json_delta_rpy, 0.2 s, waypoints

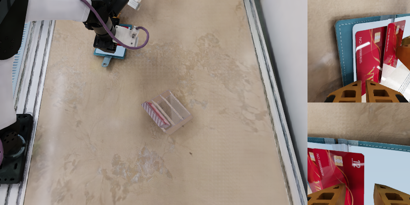R 261 54 24, 6 32 -95, -20 -93 -32, 27. L 258 150 24, -12 -67 -73, -13 -72 68, 0. Camera 382 -537 753, 2 44 -90, 100 -3 1

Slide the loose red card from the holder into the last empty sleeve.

{"right": {"position": {"x": 3.4, "y": 13.1, "z": 2.9}, "rotation": {"roll": -0.8, "pitch": 0.0, "yaw": -0.4}}, "left": {"position": {"x": -1.9, "y": -0.9, "z": -3.9}, "rotation": {"roll": 0.8, "pitch": -0.1, "yaw": -0.7}}}
